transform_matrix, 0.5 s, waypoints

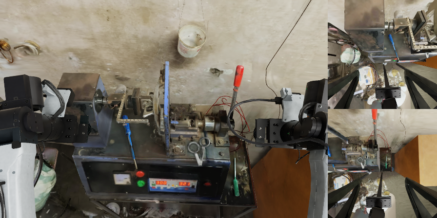R 274 -274 304, 44 2 -90, -1 -100 -2, 98. L 272 275 309, 45 -1 -89, -1 -100 1, 98. Camera -5 -10 861, 53 5 -85, 5 -100 -3
right matrix: 0.899 -0.007 0.437 0.274 -0.017 -1.000 0.018 -0.274 0.437 -0.023 -0.899 0.304; gripper: 0.098
left matrix: 0.893 -0.010 0.450 0.272 -0.006 -1.000 -0.010 0.275 0.450 0.006 -0.893 0.309; gripper: 0.098

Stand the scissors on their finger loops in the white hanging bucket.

right matrix: 0.899 -0.007 0.437 0.288 -0.017 -1.000 0.018 -0.246 0.437 -0.023 -0.899 0.264; gripper: 0.052
